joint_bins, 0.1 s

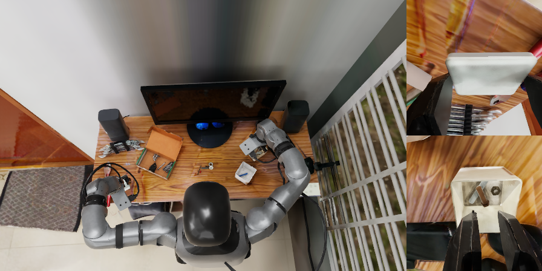R joints -86 -62 85 23 7 -9 73, 321 -209 74, 0 -1 -100, 87 49 0, 18. L joints -76 115 -88 -4 46 -50 -24, 193 343 61, 21 9 -97, -42 91 -1, 64. Camera -45 11 1092, 39 0 -92, -4 -100 -2

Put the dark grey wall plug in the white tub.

124 131 124 104 139 167 123 55 128 128 128 128 128 128 128 75
